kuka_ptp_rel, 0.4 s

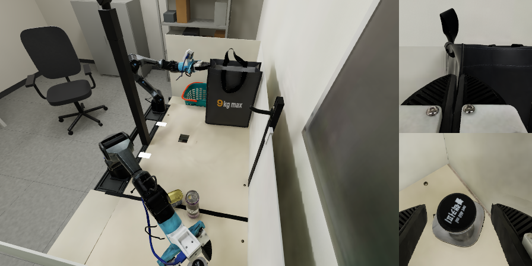R joints -37 116 -100 3 33 -3, 469 -631 151, 56 -41 -72, -59 -81 0, 74. L joints 32 59 -33 56 -54 -52, 345 312 359, 96 -19 20, -19 -98 1, 1. Camera 500 -743 839, -14 70 -70, 98 20 0

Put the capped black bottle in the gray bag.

R: PTP_REL {A1 0.06, A2 0.45, A3 -0.67, A4 -0.50, A5 0.57, A6 0.43}
R: GRIP(15.9)
L: PTP_REL {A1 0.00, A2 0.01, A3 0.03, A4 0.01, A5 -0.10, A6 -0.05}
L: GRIP(0.0)
